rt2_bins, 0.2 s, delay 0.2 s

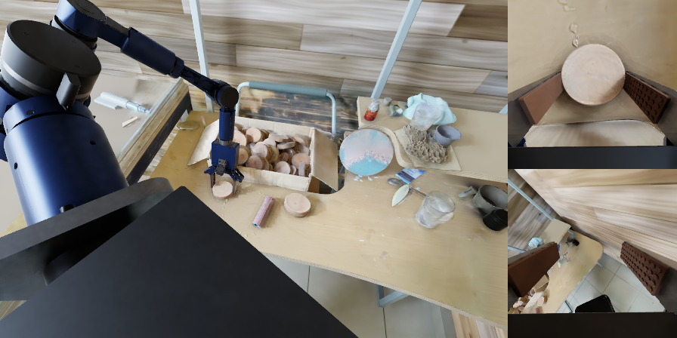R 325 -510 480, 77 -1 -64, -35 -84 -40, 75. L 308 454 11, -31 -14 -94, -41 91 0, 72. Base. Head 42 50. Camera 8 42 720, 48 43 -77, 67 -75 0

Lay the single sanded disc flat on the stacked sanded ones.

0 128 128 128 128 128 128 0 129 128 142 128 128 128 62 128 128 128 128 128
